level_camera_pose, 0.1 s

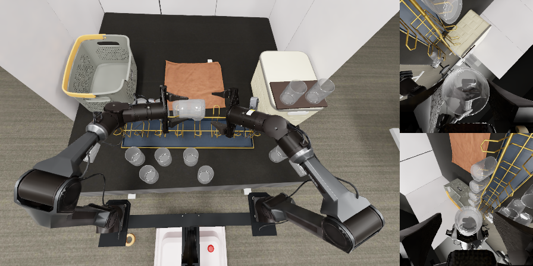R 79 534 327, -66 51 55, 1 74 -67, 97. L -31 545 332, 93 25 28, -1 -73 68, 66. Camera 850, 4 92 40, 100 -4 0
R520634332434551555501574433097 L492636333593525528499427568066

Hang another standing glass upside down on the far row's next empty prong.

R520634332435551556501574433098 L492636333593525528499426568055
